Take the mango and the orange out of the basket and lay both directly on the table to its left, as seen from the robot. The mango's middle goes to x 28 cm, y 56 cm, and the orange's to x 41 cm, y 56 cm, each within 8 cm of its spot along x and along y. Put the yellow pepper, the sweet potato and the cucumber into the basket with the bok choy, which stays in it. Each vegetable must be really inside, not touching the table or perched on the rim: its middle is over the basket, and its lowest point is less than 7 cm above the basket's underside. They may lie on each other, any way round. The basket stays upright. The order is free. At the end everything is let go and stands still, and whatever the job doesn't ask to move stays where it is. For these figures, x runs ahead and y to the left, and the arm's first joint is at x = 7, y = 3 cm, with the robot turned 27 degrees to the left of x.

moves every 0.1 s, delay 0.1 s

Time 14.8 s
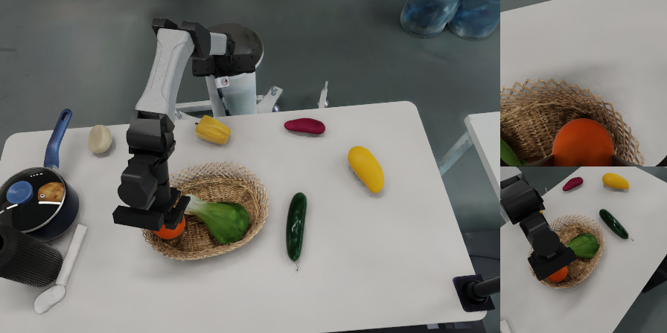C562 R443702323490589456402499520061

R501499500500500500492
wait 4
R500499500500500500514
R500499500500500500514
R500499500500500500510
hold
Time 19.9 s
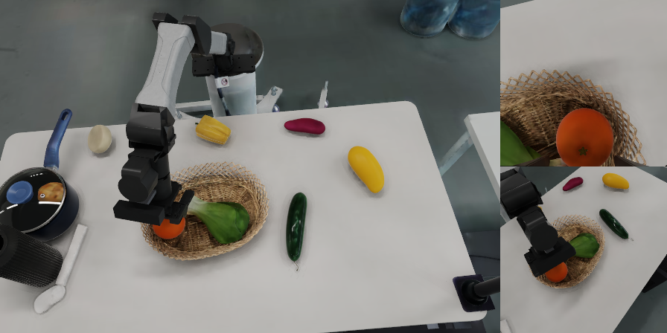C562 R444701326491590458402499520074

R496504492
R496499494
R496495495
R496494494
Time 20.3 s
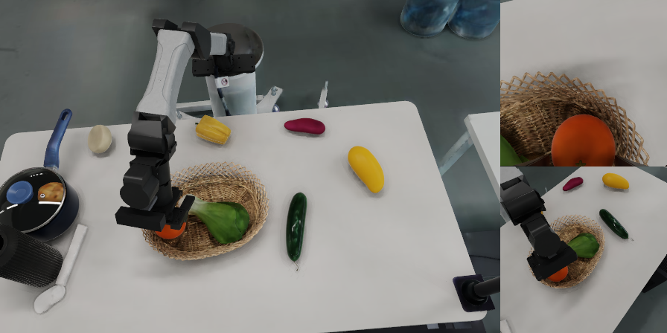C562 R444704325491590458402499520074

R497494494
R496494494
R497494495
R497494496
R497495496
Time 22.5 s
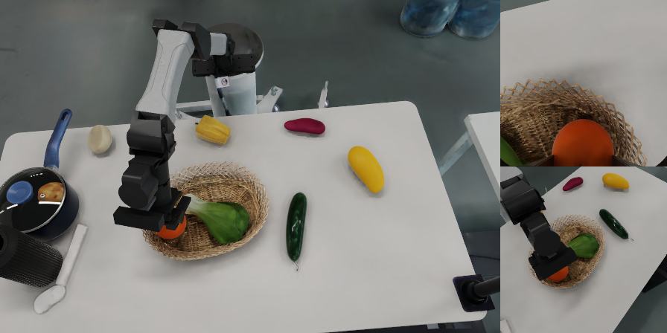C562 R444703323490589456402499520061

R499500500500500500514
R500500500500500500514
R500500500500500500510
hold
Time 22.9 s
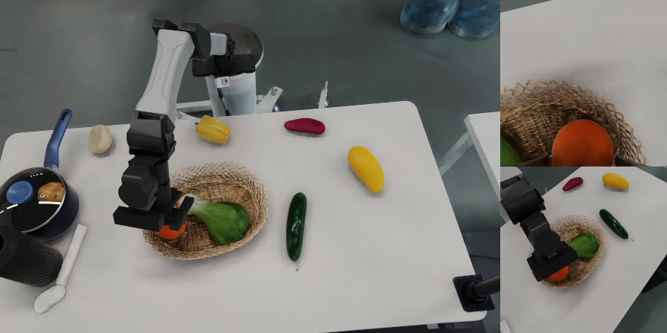C562 R443702323490589456402499520075

hold
hold
R501493504
R502486509
R502477512
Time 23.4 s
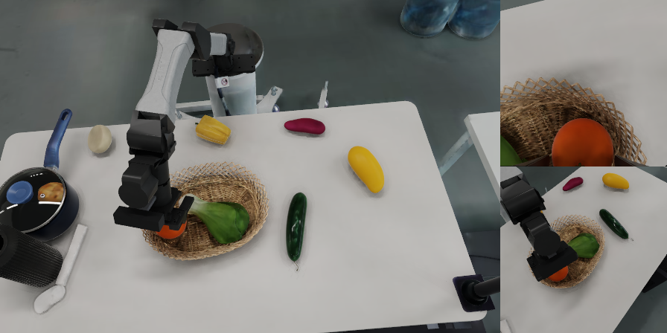C562 R444703324491590457402499520075

R502468513
R502464512496500501500
R502460509494500501500
R501465507495500501500
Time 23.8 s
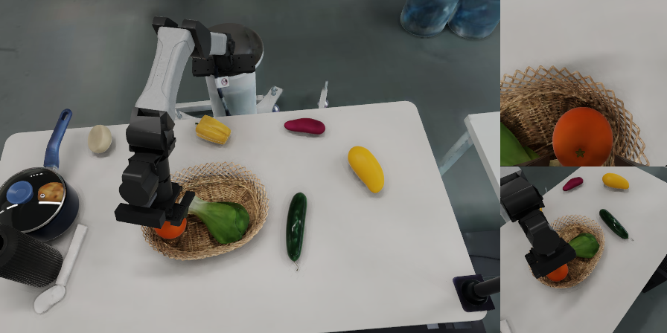C562 R444701327491591460402499520075

R501475507497500501500
R501483505
R501483503497500501500
R500483503497500501500
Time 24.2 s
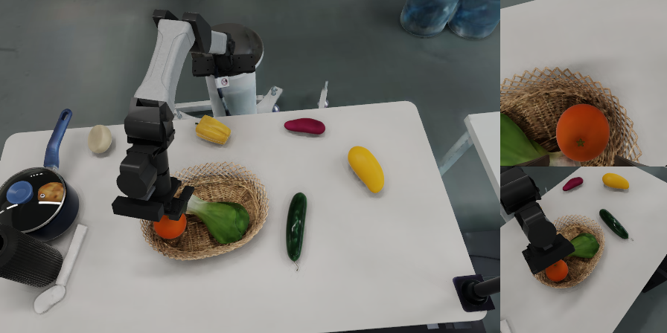C562 R444697328491591459402499520075

R500483503497500501500
R500483503497500501500
R500486503
R500494503
R501503503
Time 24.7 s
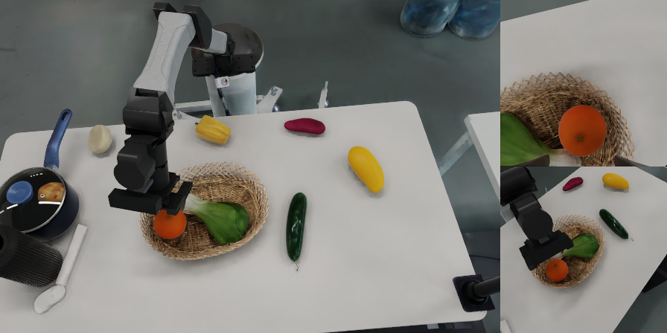C562 R444692328490589455402499520075

R501509503
R500508502
R500505500
R500502499
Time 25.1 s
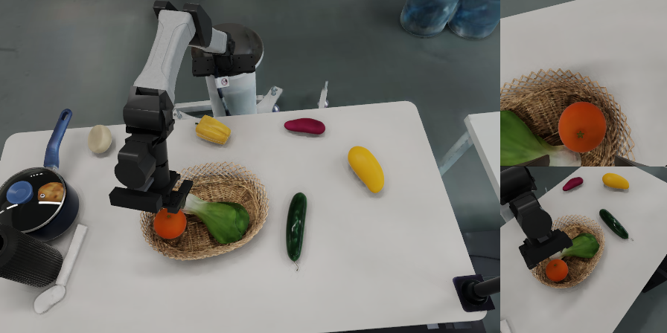C562 R444692329490590457402499520075

R500502499
R500502499
R500502499
R500502499
R499502499
R500502499
R500502499
R500502499
R500502499
R500502499
hold
R499509495
R498516491
R498524488
R498530488
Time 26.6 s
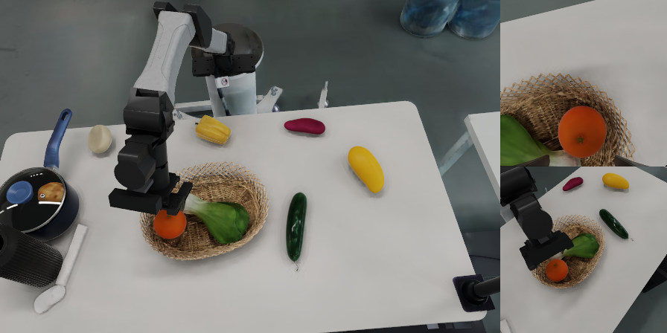C562 R444694327490589455402499520075

R498526488
R498518489
R499508490
R499500491
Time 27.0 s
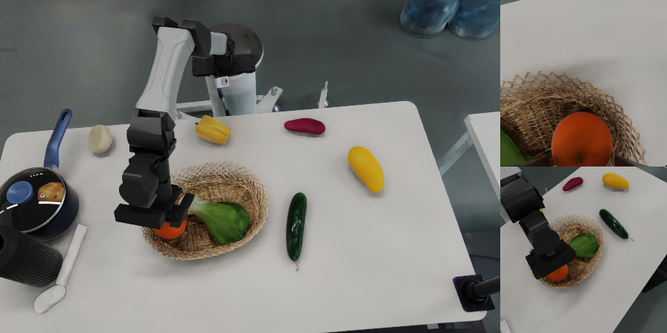C562 R444703325490590458402499520075

R498497493
R498497493
R499498494
R499498494
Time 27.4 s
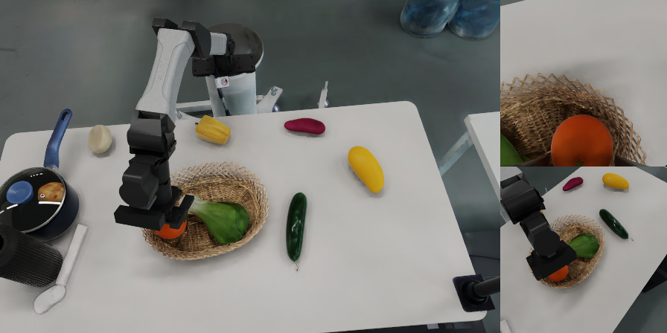C562 R444703324490590458402499520075

R499499496
R500501498
R500502499
hold
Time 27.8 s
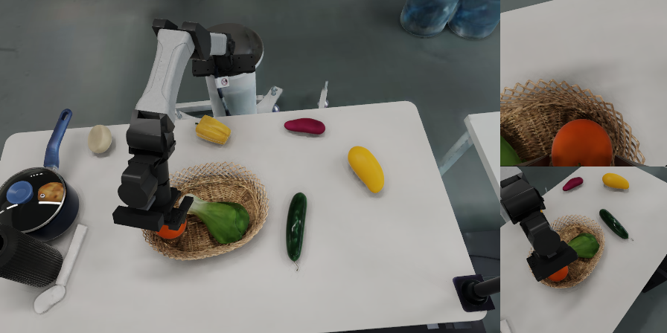C562 R443702323490590457402499520075

hold
hold
hold
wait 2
R500500501499500500478
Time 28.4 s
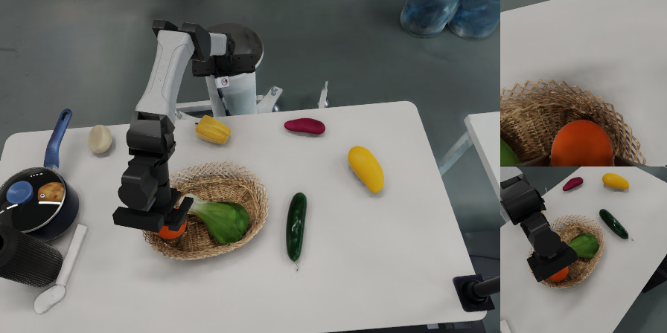C562 R443702323490590457402499520075

R500500501499500500478
R500500502500500500489
R501501505501500500492
R501501504501500500492
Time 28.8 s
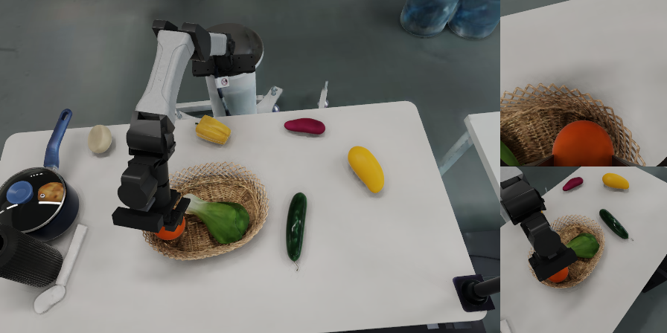C562 R443702322490589455402499520062

R501501504501500500492
R501500503
R501500503
R501500503
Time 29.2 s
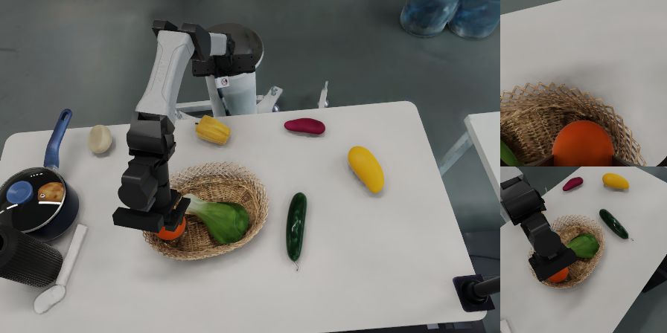C562 R443703322490589456402499520062

R501500503
R501500503
R500500502
hold
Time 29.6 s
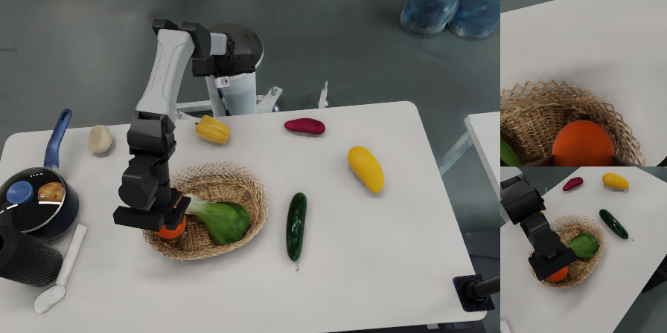C562 R443703323490589456402499520062

hold
R500499500500500500514
R500499500500500500514
R500499500500499500510
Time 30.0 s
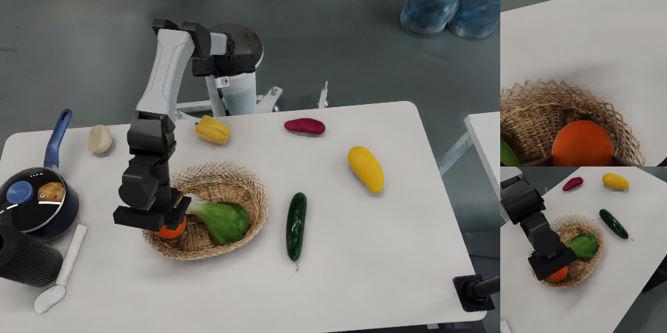C562 R443703323490589456402499521070

R500497498
R500497498
R500496498
R502485505
R504473512
R504466513
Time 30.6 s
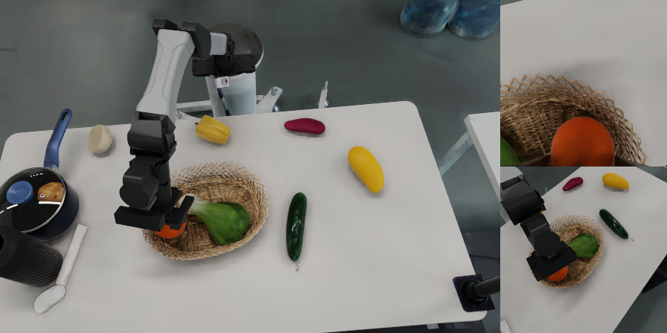C562 R443703325490590459402499521075

R504460511496500500500
R503469506496499500500
R502481502497499500500
R502490500
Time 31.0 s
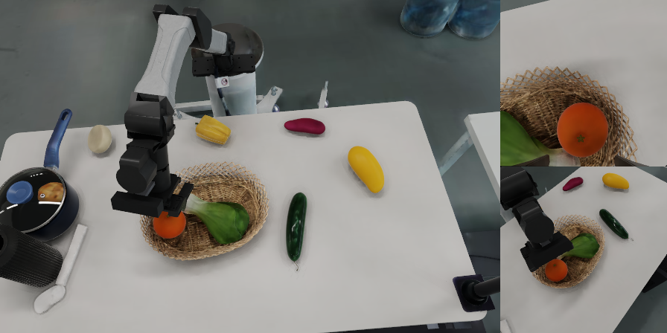C562 R444695329490590458402499521075

R502493499
R502493499
R502493499
R502493499
R501493499
R501493499
R501495500
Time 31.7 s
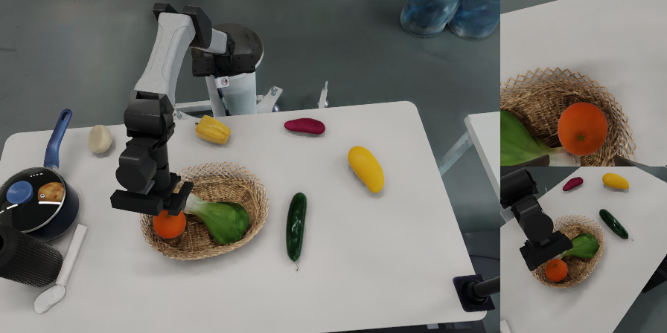C562 R444694329490590457402499521075

R501497499
hold
hold
hold
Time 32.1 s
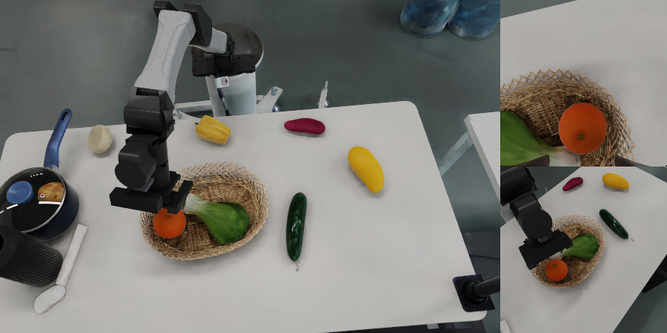C562 R444693329490589456402499520075

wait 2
R499509495
R498516491
R497524487
R496533485
R497539487503501499500
R497541488504501498500
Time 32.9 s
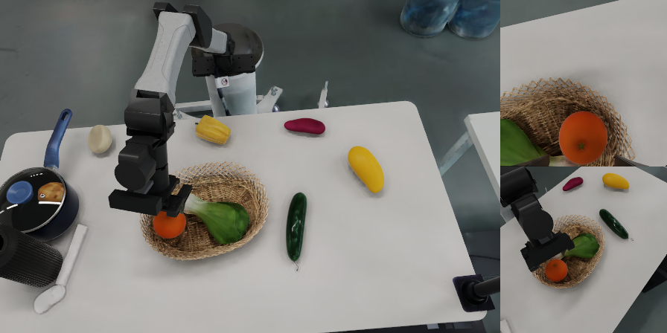C562 R444694325489588453402498520075

R498532492504501499500
R498524494503501499500
R498517494
R498515494
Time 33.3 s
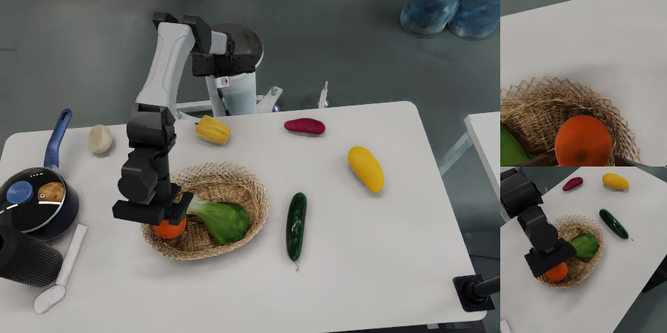C562 R444699325489589455402498520075

R498515494
R498516494
R499515496
R499511499
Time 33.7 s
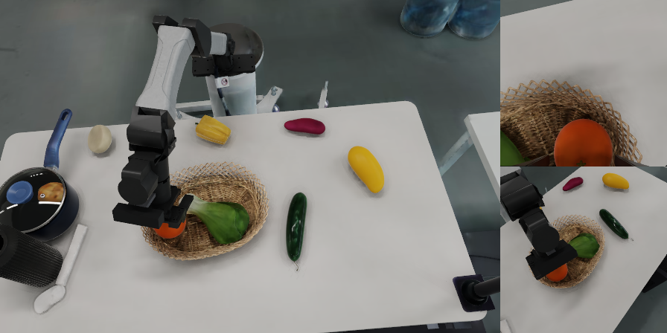C562 R443701323490589456402498520075

R499504499
R499498499
R499498499
R499498499
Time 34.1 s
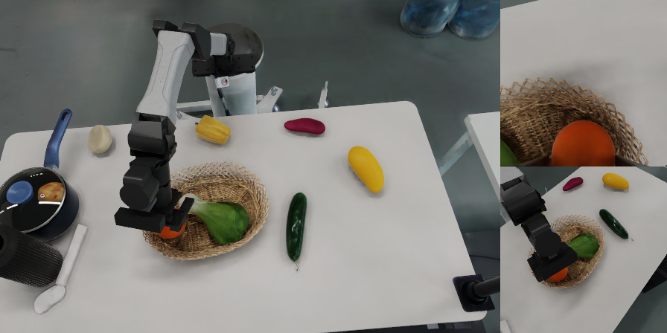C562 R443704323490590457402498520075

hold
hold
hold
hold
R500501501501500500478
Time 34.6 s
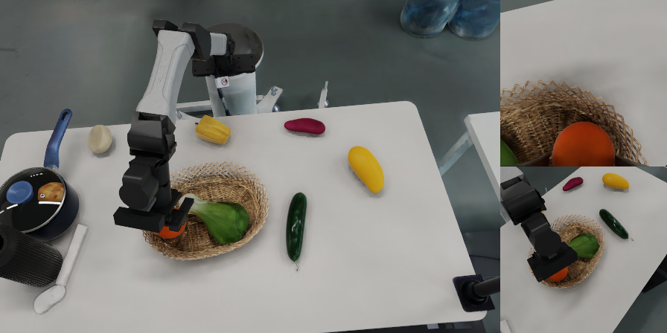C562 R443703323490589456402499520075

R500501501501500500478
R500501501501500500488
R500502502501500500490
R500501501500500500490
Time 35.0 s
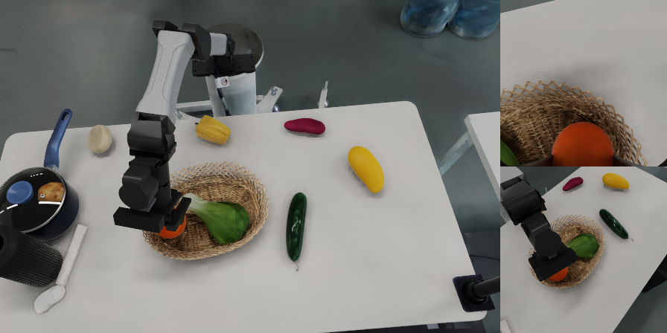C562 R443703323490589456402499520063

R500500501500500500490
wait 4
R504488501498500500490
R509476501496500500490
R517453502491499501490
R525430502487499502490
R541415503484495502490
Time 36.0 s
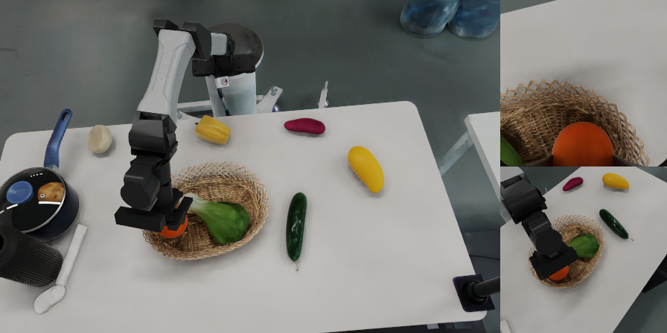C562 R445701323490589455402499520063

R553411503482492502490
R565434506485487501490
R573461509489484501490
R576490511495480501490
